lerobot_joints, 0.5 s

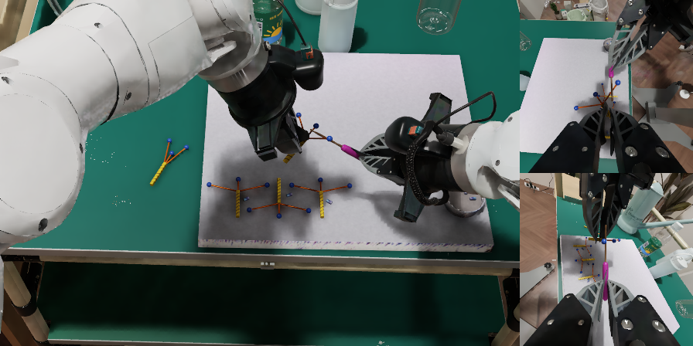R joints -26 -39 13 -86 31 17 32, 559 -97 132, 47 58 -66, 88 -27 38, 8. L joints -11 -88 53 -42 -85 13 -58, 565 -11 143, 2 -42 -91, -100 -7 1, 6. Camera 26 14 870, 56 1 -83, 4 -100 1
{"right_j1.pos": -25.7, "right_j2.pos": -39.3, "right_j3.pos": 12.8, "right_j4.pos": -85.7, "right_j5.pos": 30.9, "right_j6.pos": 16.8, "right_j7.pos": 31.6, "right_grip.pos": 10, "left_j1.pos": -11.1, "left_j2.pos": -87.8, "left_j3.pos": 53.1, "left_j4.pos": -41.8, "left_j5.pos": -85.0, "left_j6.pos": 12.9, "left_j7.pos": -57.6, "left_grip.pos": 7}

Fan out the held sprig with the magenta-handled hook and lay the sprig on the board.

{"right_j1.pos": -26.9, "right_j2.pos": -38.4, "right_j3.pos": 12.7, "right_j4.pos": -88.0, "right_j5.pos": 31.0, "right_j6.pos": 17.6, "right_j7.pos": 29.9, "right_grip.pos": 0, "left_j1.pos": -11.1, "left_j2.pos": -87.8, "left_j3.pos": 53.1, "left_j4.pos": -41.8, "left_j5.pos": -85.0, "left_j6.pos": 12.9, "left_j7.pos": -57.6, "left_grip.pos": 0}
